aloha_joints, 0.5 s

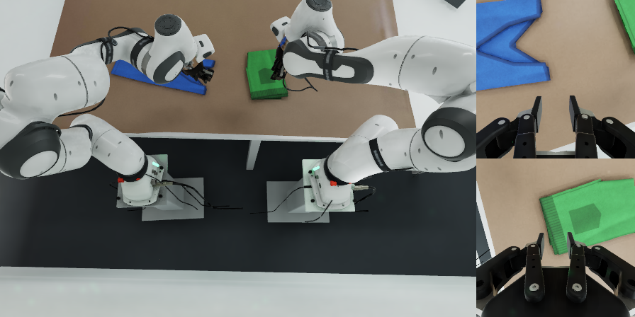R joints 46 -28 -11 -152 3 134 -48, 325 -141 164, 3 21 -98, 99 -12 0, 36. L joints -38 -32 -8 -158 -4 139 -21, 305 139 143, 15 -12 -98, -32 -95 7, 36. Camera -266 -4 1055, 27 -1 -96, 2 -100 1
[-0.658, -0.555, -0.147, -2.753, -0.072, 2.422, -0.368, 0.41, 0.802, -0.488, -0.195, -2.652, 0.058, 2.342, -0.838, 0.41]

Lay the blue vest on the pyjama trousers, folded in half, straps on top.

[-0.614, -0.573, -0.267, -2.744, -0.019, 2.381, -0.560, 0.42, 0.802, -0.488, -0.195, -2.652, 0.058, 2.342, -0.838, 0.42]
